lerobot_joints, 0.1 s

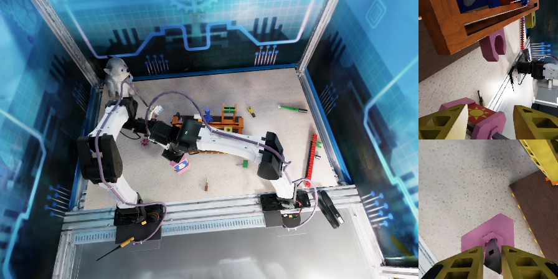R joints 69 116 114 -65 7 10, 189 133 189, 25 32 -91, 84 -54 4, 11. L joints -2 101 75 -74 60 23, 283 153 173, -12 -86 -50, -27 -46 85, 34. Camera -185 9 982, 46 -2 -89, -9 -100 -2
{"right_j1.pos": 68.8, "right_j2.pos": 116.3, "right_j3.pos": 114.0, "right_j4.pos": -65.0, "right_j5.pos": 7.0, "right_j6.pos": 10.3, "right_grip.pos": 12, "left_j1.pos": -1.6, "left_j2.pos": 100.6, "left_j3.pos": 74.8, "left_j4.pos": -74.1, "left_j5.pos": 59.8, "left_j6.pos": 23.4, "left_grip.pos": 37}

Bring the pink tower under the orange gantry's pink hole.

{"right_j1.pos": 63.1, "right_j2.pos": 111.2, "right_j3.pos": 109.3, "right_j4.pos": -59.4, "right_j5.pos": -2.4, "right_j6.pos": -3.9, "right_grip.pos": 0, "left_j1.pos": -1.2, "left_j2.pos": 101.2, "left_j3.pos": 75.3, "left_j4.pos": -76.8, "left_j5.pos": 62.2, "left_j6.pos": 24.9, "left_grip.pos": 37}
